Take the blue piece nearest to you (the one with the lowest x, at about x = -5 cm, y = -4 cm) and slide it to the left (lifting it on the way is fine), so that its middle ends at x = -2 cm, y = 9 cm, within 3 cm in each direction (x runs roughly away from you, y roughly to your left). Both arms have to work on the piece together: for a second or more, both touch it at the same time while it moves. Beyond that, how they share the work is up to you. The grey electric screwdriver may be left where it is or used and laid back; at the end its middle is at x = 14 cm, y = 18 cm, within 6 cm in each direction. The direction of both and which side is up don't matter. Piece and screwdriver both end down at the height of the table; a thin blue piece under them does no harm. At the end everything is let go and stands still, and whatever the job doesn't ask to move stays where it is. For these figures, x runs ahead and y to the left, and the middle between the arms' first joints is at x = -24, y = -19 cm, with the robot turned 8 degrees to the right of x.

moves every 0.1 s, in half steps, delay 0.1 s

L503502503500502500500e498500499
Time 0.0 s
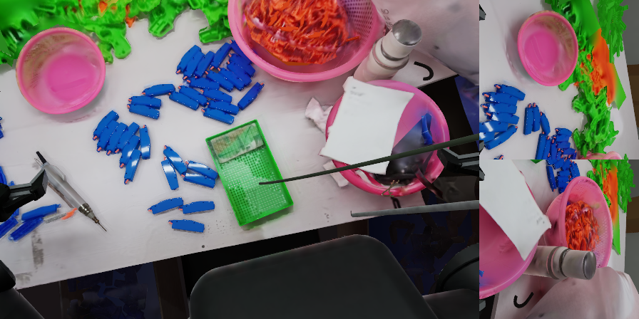C579 R608663298455557568585503553107e597646186 L394665284517560578598499479107e434655181

L518508509499512502500e496498499
L537516518498524506500e492496498
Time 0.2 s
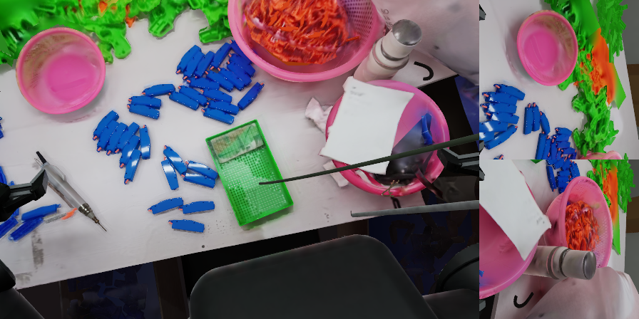C579 R608663298455557568585503553107e597646186 L395666285519560578597500476107e434654181

L557528521498532508500e488494497
L575538522497542510500e485492496
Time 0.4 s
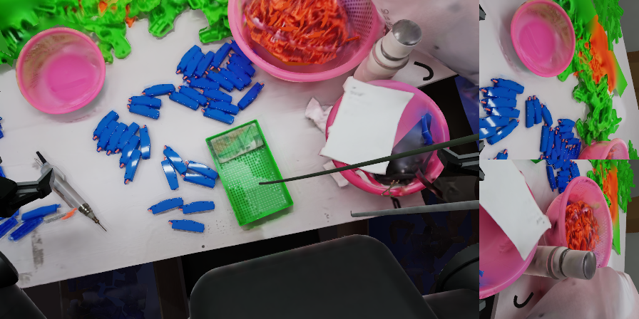C579 R608663298455557568585503553107e597646186 L400668288526560575594504465107e433654180

L592548514496552509500e481490495
L604558504494558509500e478488496
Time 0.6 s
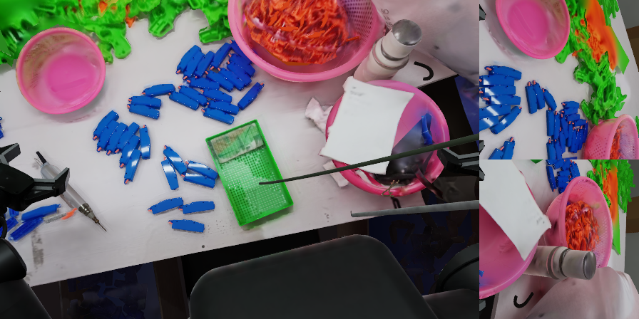C579 R608663298455557568585503553107e597646186 L409672290537562569585507448107e431653180

L612568490493560511500e478488496
L619574471492564508500e479488494
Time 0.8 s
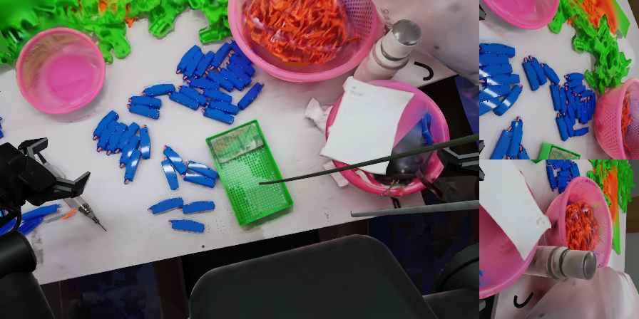C579 R608663298455557568585503553107e597646186 L421678289548565559571510431107e429652180

L620578451490568506500e479486494
L613580432490568506500e479486494
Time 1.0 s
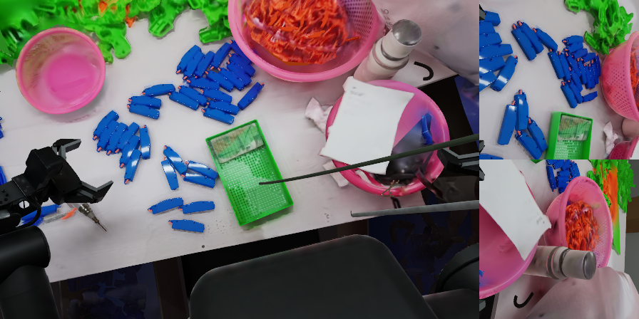C579 R608663298455557568585503553107e597646186 L436687283561569539546509412107e426650179

L602578417491564504500e479486493
L590572408489560501500e481486493
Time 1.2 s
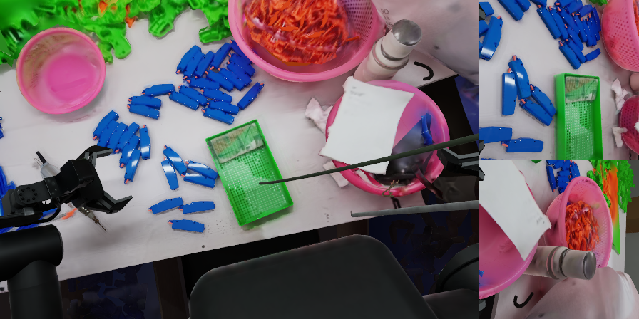C579 R608663298455557568585503553107e597646186 L444693277566570527530508405107e424649179

L577564402489556501500e483488495
L562554407490550499500e485488496
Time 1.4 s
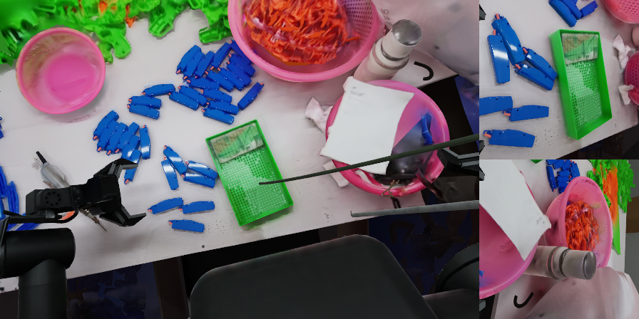C579 R608663298455557568585503553107e597646186 L452699267570571510510505401107e422648178

L545542417490540499500e488490497
L529530435494530500500e491492496
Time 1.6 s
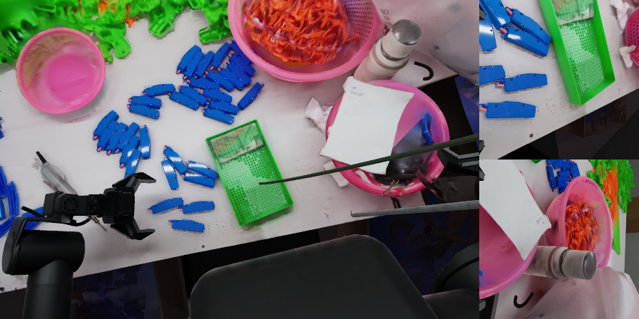C579 R608663298455557568585503553107e597646186 L457704259570571497495502400107e421647178

L517518459496518499500e495496497
L507508481496506499500e498498499
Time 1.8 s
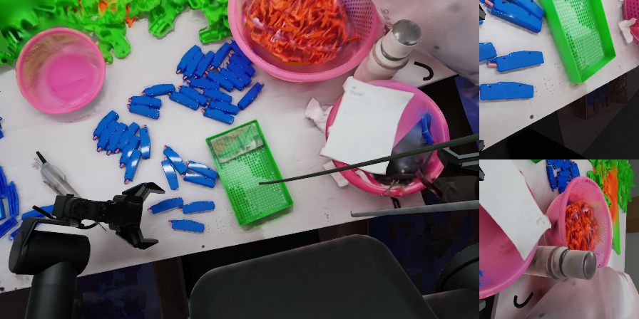C579 R608663298455557568585503553107e597646186 L459705255570571492487501401107e421646178

L502504494
hold
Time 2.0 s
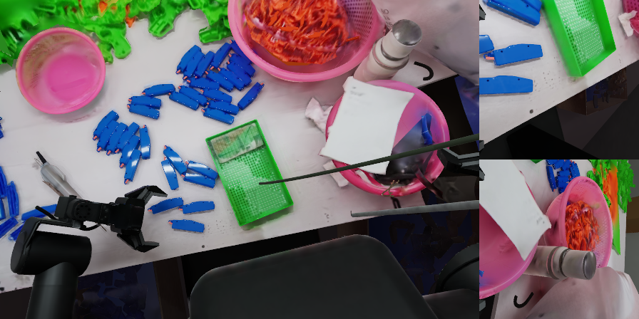C579 R608663298455557568585503553107e597646186 L459706254570571491487500401107e420646178

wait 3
R497502503e499500502
R487506511502498501500e501502504
R472510522503494503500e503506511
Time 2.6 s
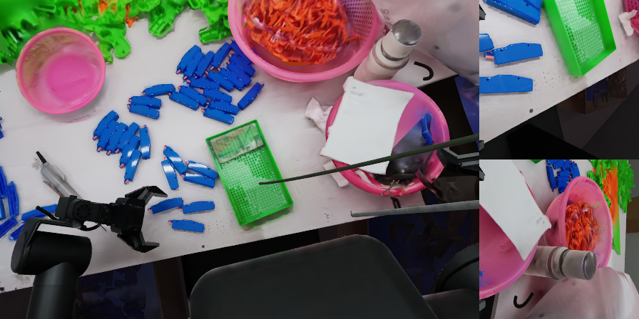C579 R607664299455557569585503553107e597646187 L459706254570571491487500401107e420646178

R455514530503490503500e504508518
R440520538505488503500e505510522
